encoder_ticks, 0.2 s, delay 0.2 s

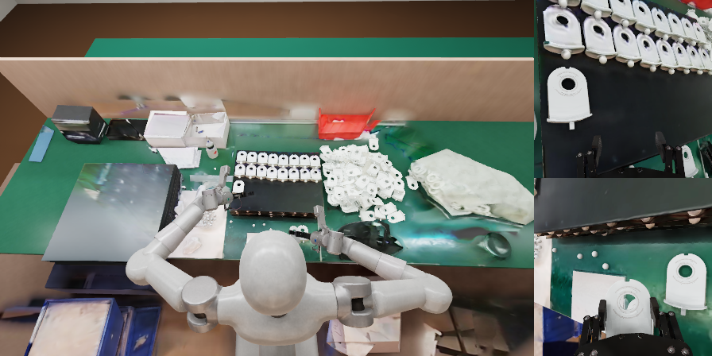R joints 21 68 -58 -126 114 14 -31, 337 -109 105, 43 52 -74, 5 -83 -56, 53. L joints -57 51 70 -92 -122 34 27, 524 133 163, 45 -51 -73, -12 -85 51, 70. Camera -81 14 1349, 51 1 -86, -3 -100 -2
2288,2822,1387,619,3348,2208,1700,53,1400,2633,2841,999,660,2439,2350,70

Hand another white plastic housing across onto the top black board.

2269,2749,1404,803,3342,2226,2095,42,1612,2734,2827,935,695,2249,1946,71
